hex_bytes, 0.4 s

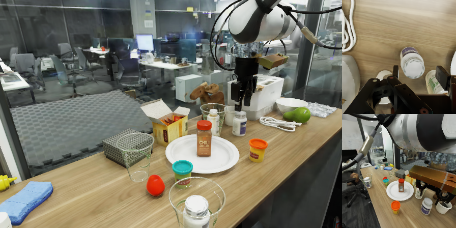R 240 259 707, 0 100 0, -68 0 -73, 59. Camera 368, -1 37 93, 100 4 0

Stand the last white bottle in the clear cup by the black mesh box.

7FF8088A0800800800497
